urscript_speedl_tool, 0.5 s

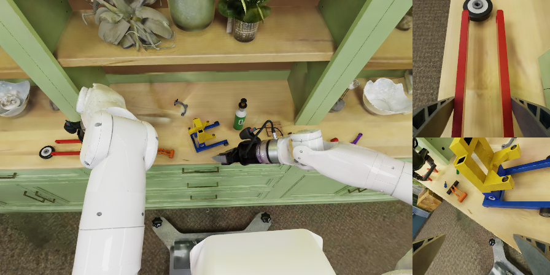R 56 727 339, -75 62 24, 63 55 54, 87. L -457 773 406, -50 87 -3, -3 1 100, 63. Camera 809, 0 87 50, 100 0 0

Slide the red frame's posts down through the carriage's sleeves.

speedl(in_tool([0.045, -0.017, -0.013, 0.18, 0.20, 0.00]), a=5) # right
rq_move(0) # right
speedl(in_tool([-0.031, -0.033, -0.139, -0.03, -0.36, -0.09]), a=5) # left
rq_move(191) # left
